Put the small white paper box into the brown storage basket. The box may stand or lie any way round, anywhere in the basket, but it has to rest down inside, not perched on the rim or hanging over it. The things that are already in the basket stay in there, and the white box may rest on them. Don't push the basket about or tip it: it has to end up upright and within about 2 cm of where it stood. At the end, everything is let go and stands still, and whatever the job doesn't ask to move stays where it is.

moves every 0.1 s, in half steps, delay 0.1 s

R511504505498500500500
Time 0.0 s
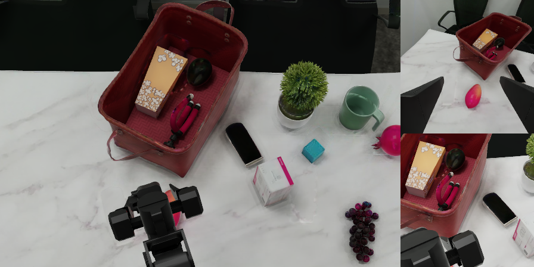C567 R472808345476564573594497534086

R521508510496502498500
R541518522492502497500
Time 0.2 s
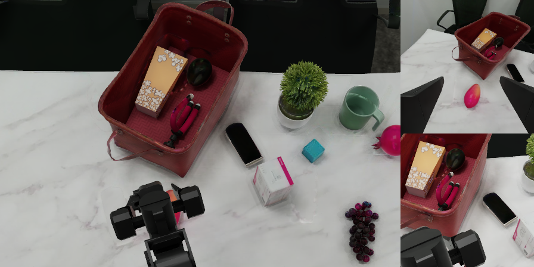C567 R474808346477565572594497533086

R557522528489504495500
R581530537487504495500
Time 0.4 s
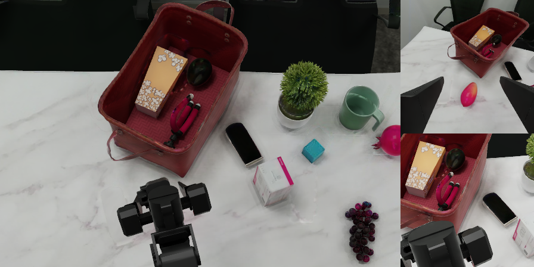C567 R480811349478568570595497532086

R591536544485504496500
R602540547486504498500
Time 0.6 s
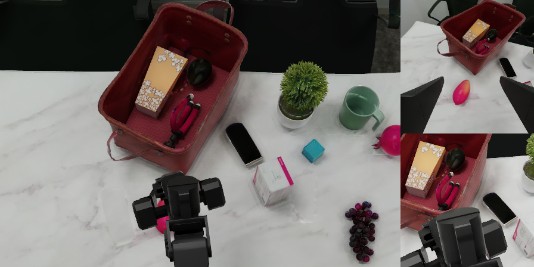C567 R489814353481572567595497530086

R602540547486504498500
R604542547488504497500
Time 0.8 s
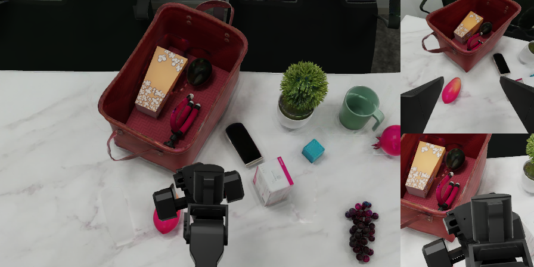C567 R500819358482576563596498529086

R604542545488504497500
R604540545490502499500
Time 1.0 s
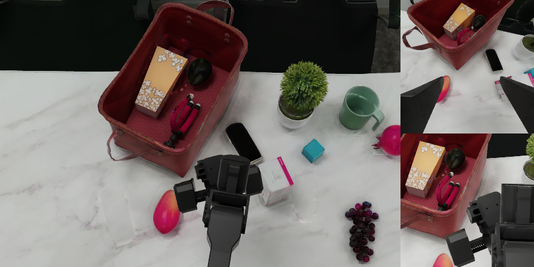C567 R510823362484578560596499528086

R604540545492502499500
R602542545492500499500
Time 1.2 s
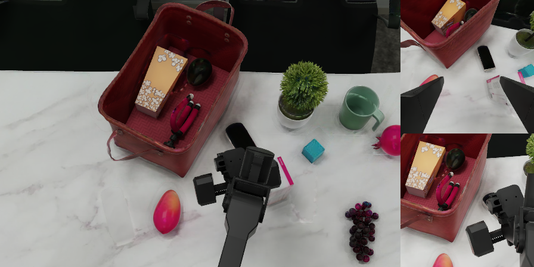C567 R521827366484580557596500527086

R601542543494500499500
R587536537
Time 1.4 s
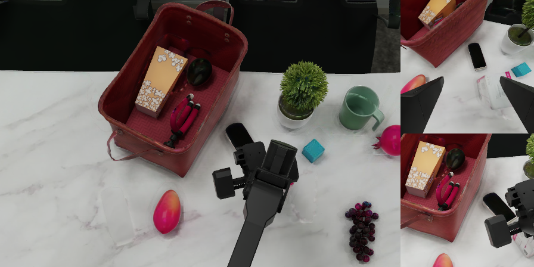C567 R531832371484582555596500527086

R574530530
R549520521498500500500
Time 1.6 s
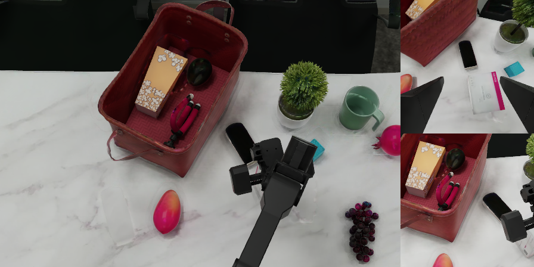C567 R538835374484582555596501527086

R534514514
R515506506
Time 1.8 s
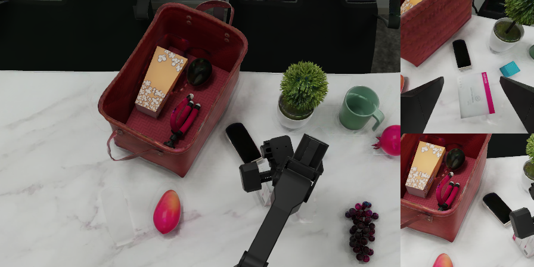C567 R542837375484583554596501527086

R504502504
hold
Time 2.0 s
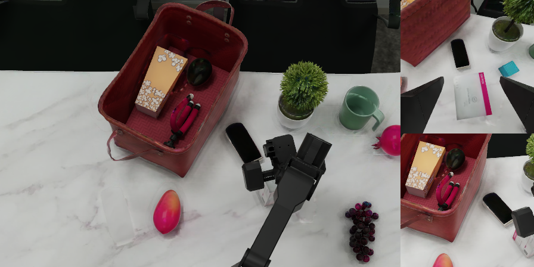C567 R543837375484583554596501527086

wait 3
R498512502
R496524504502502500500
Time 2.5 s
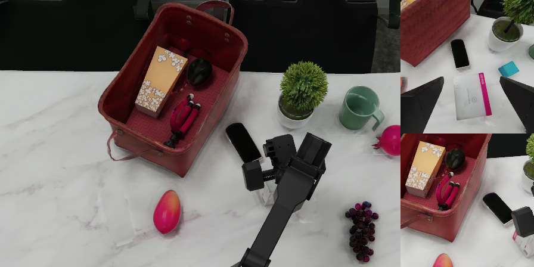C567 R542838376484583554596501527086

R496538502
R496538502
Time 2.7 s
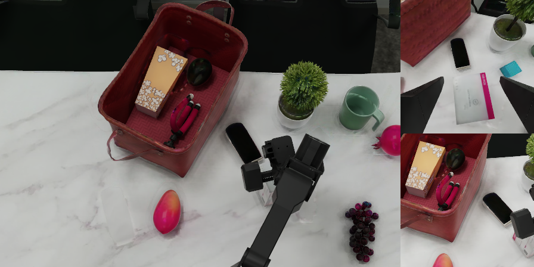C567 R542842376484582555596501526086

R498534502
R500528502
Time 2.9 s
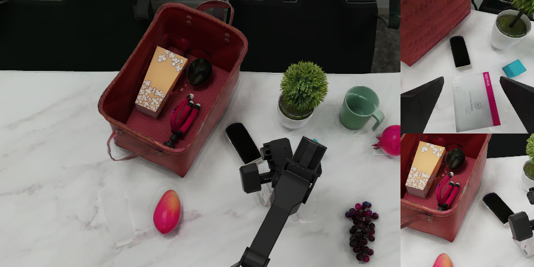C567 R541845376484582555596501527086

R500524500
R500524498
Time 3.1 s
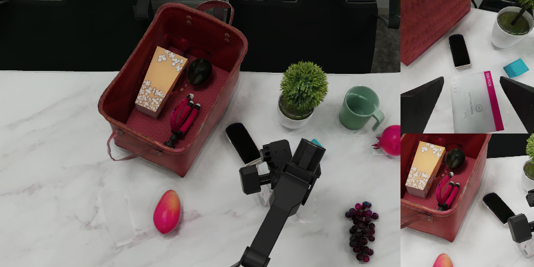C567 R541847376484582555596501527086

R500520500
R500518500
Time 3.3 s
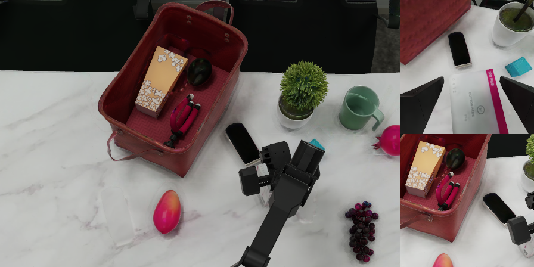C567 R541849376484582555596501527086

R500510500
hold
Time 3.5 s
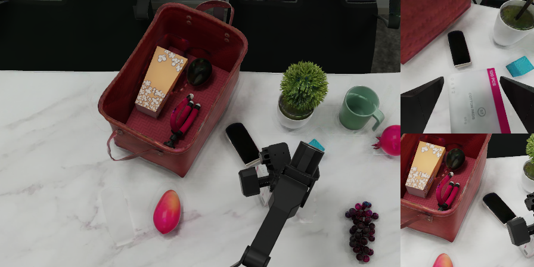C567 R541851376484582555596501527086

R500498500500500500466
R500498500500500500466
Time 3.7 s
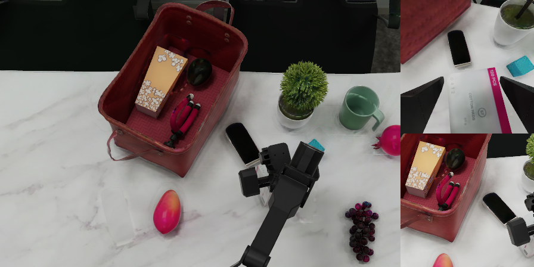C567 R541851376484582555596501527072

R500500500500500500480
hold
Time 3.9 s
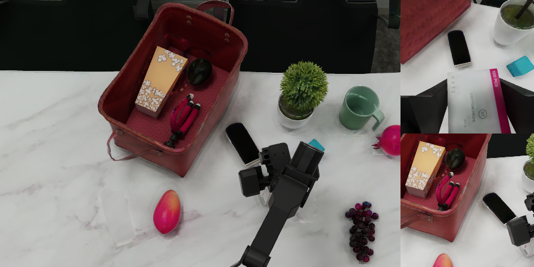C567 R541851376484582555596501527057

hold
R500500500500500500495
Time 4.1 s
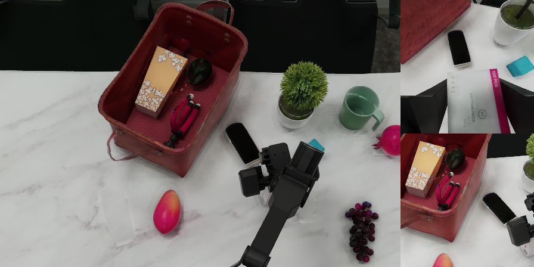C567 R541851376484582555596501526057

R500500500500500500505
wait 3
R498488498
R496474498
R490446503500502498500
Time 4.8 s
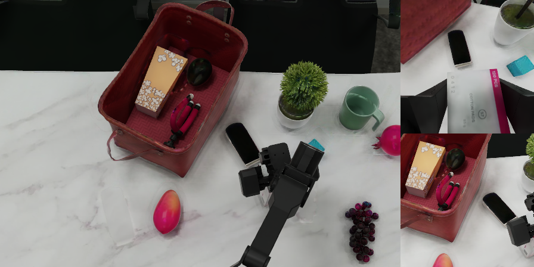C567 R541849376484583554596501526057

R485426508500504498500
R469402512502506500500
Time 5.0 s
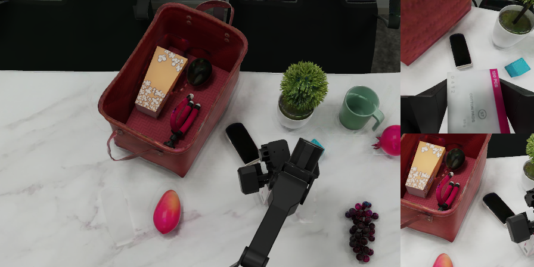C567 R540842377485583554597500525057

R457392511504510502500
R442392519506514503500
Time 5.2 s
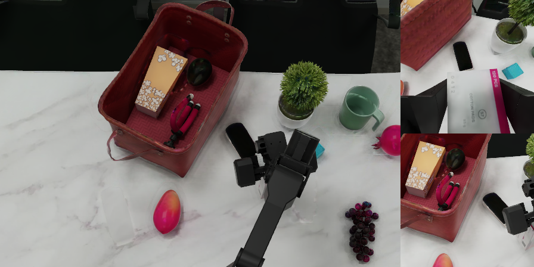C567 R536832378487582555597501522057

R430398526509514507500
R423410533511516509500
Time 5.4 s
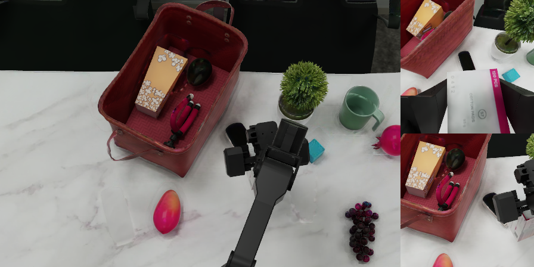C567 R529821381488581558598502517057

R418418537513518511500
R425434535513518511500
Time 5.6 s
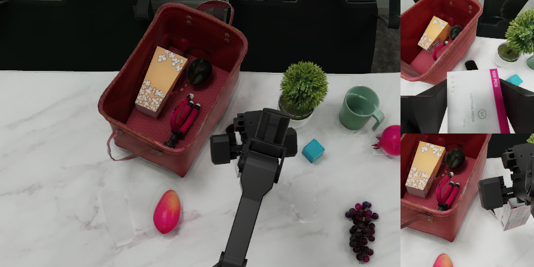C567 R520813385490578562599504511057

R433446530513516511500
R454464521511512507500
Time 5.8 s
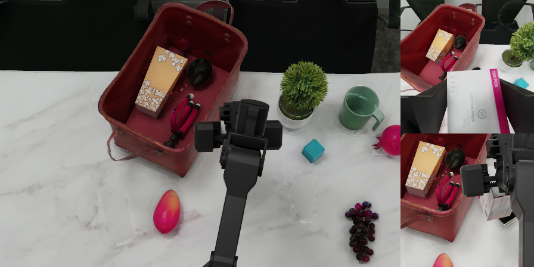C567 R513808388491575566600507506057

R468476516509506505500
R489488507504504502500
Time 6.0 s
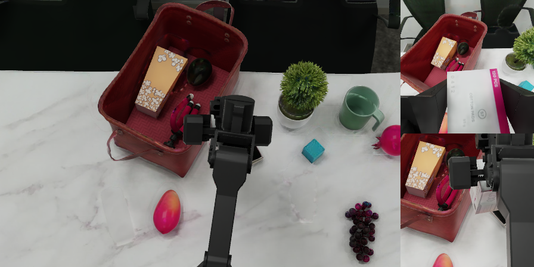C567 R510806390492573568600508503057

R496492502
R500496502
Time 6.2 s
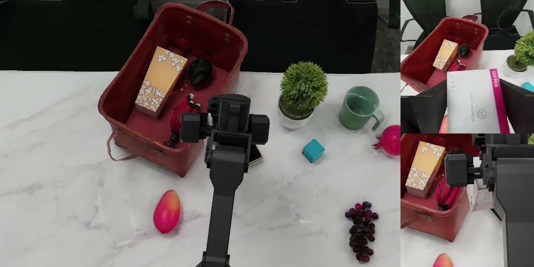C567 R509805390492572569600508503057

hold
hold
